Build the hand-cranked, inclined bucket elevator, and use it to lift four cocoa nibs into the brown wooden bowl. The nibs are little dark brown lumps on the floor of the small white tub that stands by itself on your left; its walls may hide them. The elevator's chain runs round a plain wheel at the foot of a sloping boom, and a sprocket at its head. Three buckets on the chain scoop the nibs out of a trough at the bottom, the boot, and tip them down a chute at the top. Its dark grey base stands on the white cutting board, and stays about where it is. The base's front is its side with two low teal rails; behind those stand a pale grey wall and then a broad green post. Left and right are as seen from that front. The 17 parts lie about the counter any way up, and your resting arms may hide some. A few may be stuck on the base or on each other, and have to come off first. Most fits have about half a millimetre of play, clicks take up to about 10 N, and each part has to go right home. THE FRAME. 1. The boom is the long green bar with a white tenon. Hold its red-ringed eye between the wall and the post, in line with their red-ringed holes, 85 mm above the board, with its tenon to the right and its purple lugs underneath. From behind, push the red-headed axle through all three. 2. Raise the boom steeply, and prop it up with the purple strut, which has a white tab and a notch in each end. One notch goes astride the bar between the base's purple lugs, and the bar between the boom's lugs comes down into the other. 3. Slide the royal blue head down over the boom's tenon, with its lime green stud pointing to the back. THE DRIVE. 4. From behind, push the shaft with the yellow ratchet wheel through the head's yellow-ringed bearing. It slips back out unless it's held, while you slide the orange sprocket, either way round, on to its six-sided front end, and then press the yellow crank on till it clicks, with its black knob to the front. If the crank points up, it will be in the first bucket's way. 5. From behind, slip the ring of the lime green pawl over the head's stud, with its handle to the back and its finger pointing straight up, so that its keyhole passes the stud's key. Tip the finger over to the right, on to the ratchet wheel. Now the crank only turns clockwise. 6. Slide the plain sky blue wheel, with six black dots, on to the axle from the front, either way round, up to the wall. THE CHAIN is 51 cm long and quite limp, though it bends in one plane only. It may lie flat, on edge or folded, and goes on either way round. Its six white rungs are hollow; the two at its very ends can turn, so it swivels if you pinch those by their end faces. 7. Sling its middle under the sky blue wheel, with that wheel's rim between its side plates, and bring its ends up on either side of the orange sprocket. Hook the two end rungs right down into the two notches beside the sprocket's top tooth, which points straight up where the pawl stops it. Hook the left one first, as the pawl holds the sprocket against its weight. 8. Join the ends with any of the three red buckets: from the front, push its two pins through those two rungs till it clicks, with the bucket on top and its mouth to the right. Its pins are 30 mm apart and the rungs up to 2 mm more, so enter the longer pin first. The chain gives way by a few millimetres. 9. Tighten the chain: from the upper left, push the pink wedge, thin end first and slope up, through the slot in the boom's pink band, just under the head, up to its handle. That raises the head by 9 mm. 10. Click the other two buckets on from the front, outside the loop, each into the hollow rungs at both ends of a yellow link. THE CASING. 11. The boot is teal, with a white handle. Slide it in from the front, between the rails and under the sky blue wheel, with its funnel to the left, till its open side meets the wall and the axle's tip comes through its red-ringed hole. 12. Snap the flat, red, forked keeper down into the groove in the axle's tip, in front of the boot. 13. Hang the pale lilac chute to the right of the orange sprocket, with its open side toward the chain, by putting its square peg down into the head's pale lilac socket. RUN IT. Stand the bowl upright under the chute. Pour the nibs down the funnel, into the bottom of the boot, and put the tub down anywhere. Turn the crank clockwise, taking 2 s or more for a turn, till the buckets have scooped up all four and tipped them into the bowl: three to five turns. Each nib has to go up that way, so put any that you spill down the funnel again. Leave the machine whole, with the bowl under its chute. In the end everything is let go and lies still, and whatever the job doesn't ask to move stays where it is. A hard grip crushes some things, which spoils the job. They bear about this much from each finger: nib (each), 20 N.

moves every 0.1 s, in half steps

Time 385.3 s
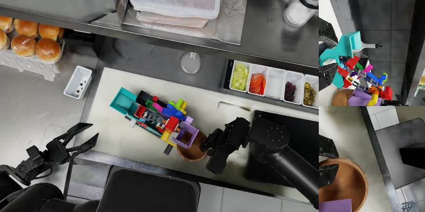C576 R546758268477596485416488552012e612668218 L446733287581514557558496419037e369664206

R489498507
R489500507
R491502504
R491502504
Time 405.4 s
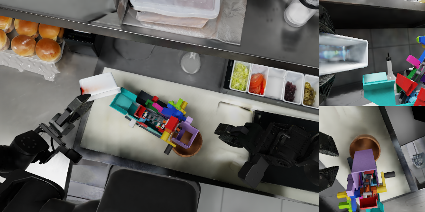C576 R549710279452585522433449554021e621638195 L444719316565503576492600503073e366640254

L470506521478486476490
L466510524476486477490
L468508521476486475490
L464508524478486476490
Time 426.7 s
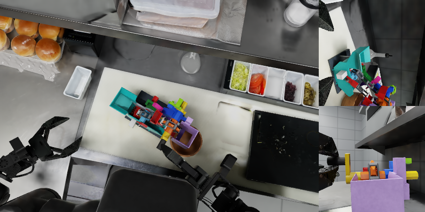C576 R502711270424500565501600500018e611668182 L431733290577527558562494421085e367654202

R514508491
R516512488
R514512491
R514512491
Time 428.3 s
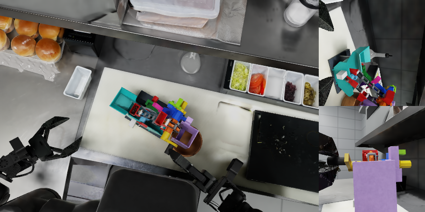C576 R509717267424501565501600500018e613665182 L431733290577527558562494421085e367654202

R503510495
R503508497
R502506498
hold
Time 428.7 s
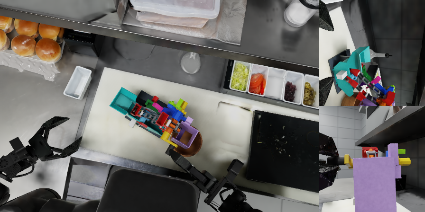C576 R509718266424501565501600500018e613666181 L431733290577527558562494421085e367654202

hold
hold
hold
R500512500
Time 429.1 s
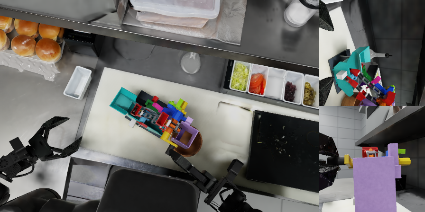C576 R509719266424501565501600500018e612666181 L431733290577527558562494421085e367654202

R498524500
R498530502
R498526502
R491524506
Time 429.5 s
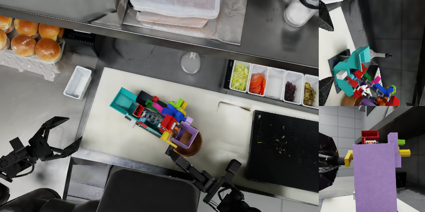C576 R509724266424501565501600499018e610670181 L431733290577527558562494421085e367654202

R486522509
R482522512
R482522512
R479514515
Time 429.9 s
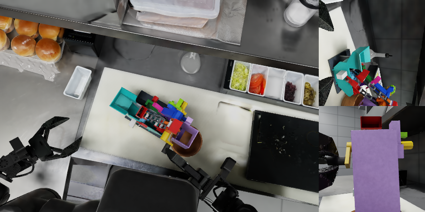C576 R506729268424501565500600499018e607676181 L431733290577527558562494421085e367654202

R477508515
R475506516
R475506516
R475496516
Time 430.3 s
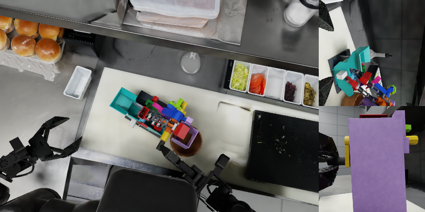C576 R501730271424501565501600499018e604681182 L431733290577527558562494421085e367654202

R475490516
R475486516
R474484514
R480478513
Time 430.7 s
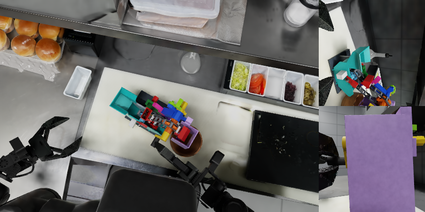C576 R496728274424501565501600499018e602683183 L431733290577527558562494421085e367654202

R484474510
R485470507
R485470507
R491468504
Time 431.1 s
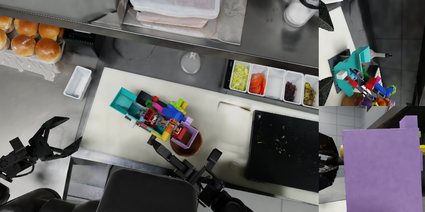C576 R494723275424501565501600499018e602683183 L431733290577527558562494421085e367654202

R496466501
R502466498
R503470497
R508472492
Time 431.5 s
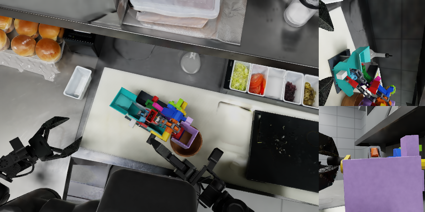C576 R494717275424501565500600500018e604681183 L431733290577527558562494421085e367654202

R514476489
R516478488
R516478488
R519484485
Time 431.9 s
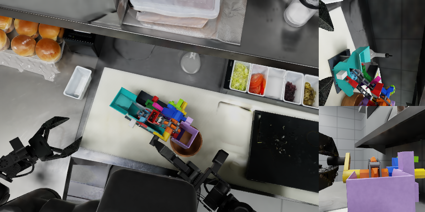C576 R497713273424500565500600500018e607676182 L431733290577527558562494421085e367654202

R525490484
R525494482
R525496484
R516498488
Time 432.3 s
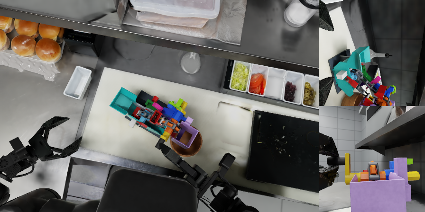C576 R501711270424500565500600500018e611670182 L431733290577527558562494421085e367654202

R514504491
R514508491
R516512488
R516510488
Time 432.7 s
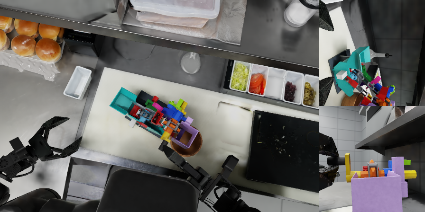C576 R504712269424500565500600500018e612667182 L431733290577527558562494421085e367654202

R516510490
R514512491
R511510493
R507510494
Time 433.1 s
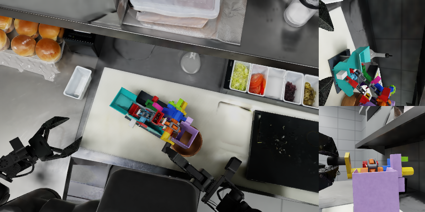C576 R506713268424500565500600500018e613665182 L431733290577527558562494421085e367654202

R507510494
R507512496
R505512497
R505512497
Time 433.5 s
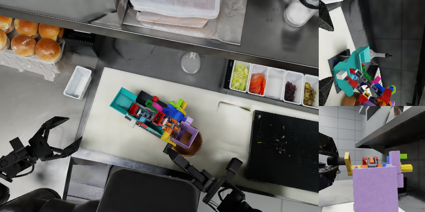C576 R508715267424500565500600500018e613665182 L431733290577527558562494421085e367654202

R505510497
R503510497
R503510497
R503510497
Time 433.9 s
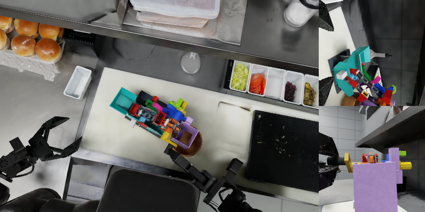C576 R508716267424500565500600500018e613665181 L431733290577527558562494421085e367654202

R505512497
R505510497
R503510497
R502506498
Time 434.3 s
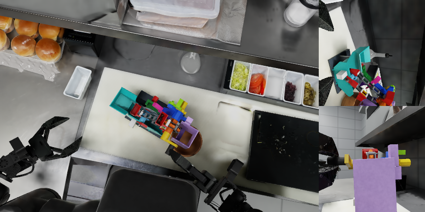C576 R509718266424501565500600500018e613666181 L431733290577527558562494421085e367654202

R502504498
hold
hold
hold
hold
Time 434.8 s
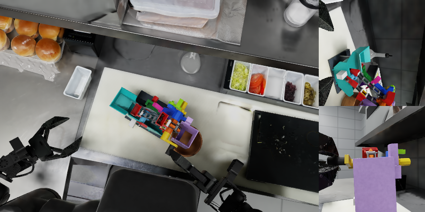C576 R509718266424501565500600500018e612666181 L431733290577527558562494421085e367654202

R500512500
R498524502
R497530503
R497526503
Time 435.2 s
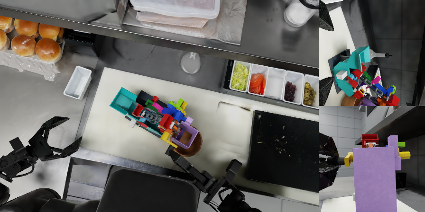C576 R509723266424501565501600499018e611669181 L431733290577527558562494421085e367654202

R491522506
R486522509
R484522512
R484520512
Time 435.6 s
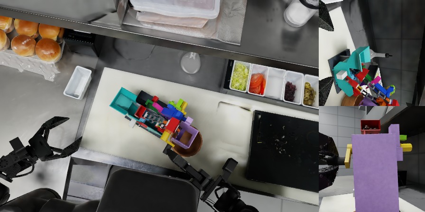C576 R507728268424501565500600499018e608674181 L431733290577527558562494421085e367654202

R481514515
R477510515
R475506516
R477506515
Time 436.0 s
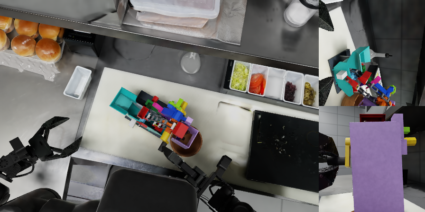C576 R503730270424501565501600499018e605679181 L431733290577527558562494421085e367654202

R475498516
R475492516
R473488516
R475488516
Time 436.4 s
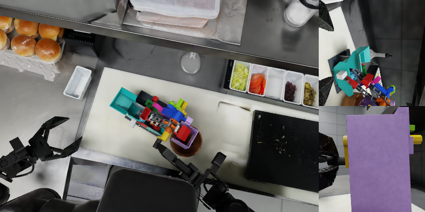C576 R498729273424501565501600499018e602682182 L431733290577527558562494421085e367654202

R478480513
R482474510
R482472510
R484472510
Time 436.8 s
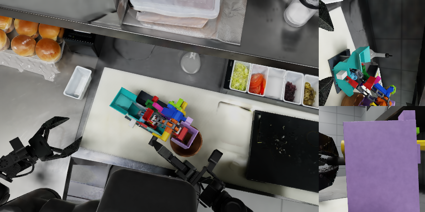C576 R495726275424501565501600499018e601684183 L431733290577527558562494421085e367654202

R489468507
R495466503
R498466500
R498470498
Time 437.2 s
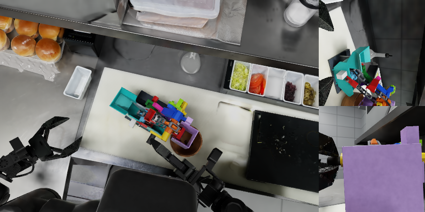C576 R493720275424501565501600500018e603682183 L431733290577527558562494421085e367654202

R503472495
R510472492
R514474491
R512476491
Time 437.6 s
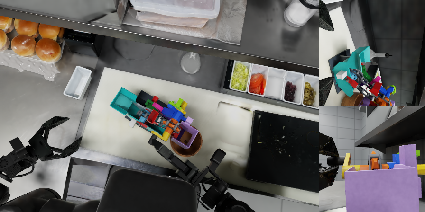C576 R495714274424501565501600500018e605678182 L431733290577527558562494421085e367654202

R516482488
R521486485
R523488485
R521490485
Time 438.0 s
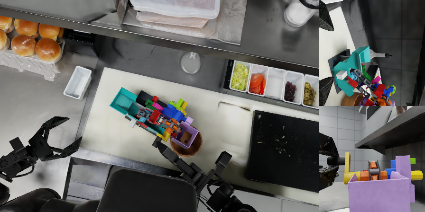C576 R499711272424500565500600500018e609673182 L431733290577527558562494421085e367654202

R523498485
R525504484
R525508484
R523508485
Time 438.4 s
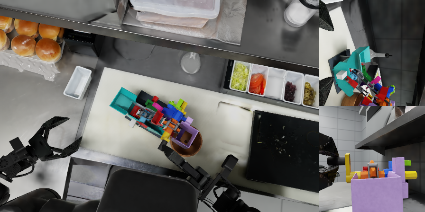C576 R504711269424500565500600500018e612668181 L431733290577527558562494421085e367654202

R522516487
R520522487
R520526489
R518524490
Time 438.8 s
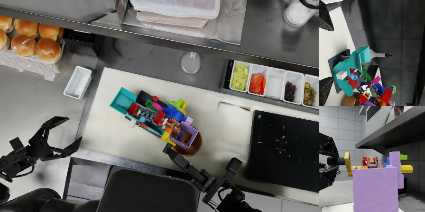C576 R508715267424500565500600500018e613666181 L431733290577527558562494421085e367654202

R513528493
R507530496
R506530499
R504526499
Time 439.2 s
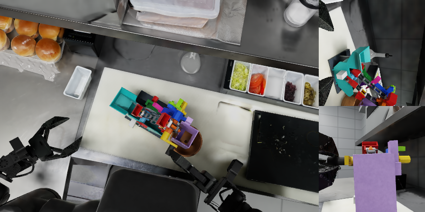C576 R510721266424501565501600499018e612667181 L431733290577527558562494421085e367654202

R498524502
R493520506
R491516506
R493514506
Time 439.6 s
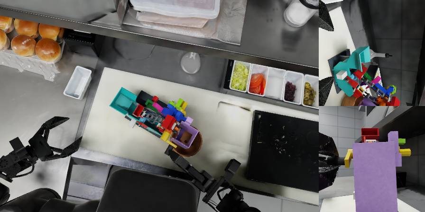C576 R509725267424501565500600499018e610671181 L431733290577527558562494421085e367654202

R493514506
R493514506
R495510505
R495506505
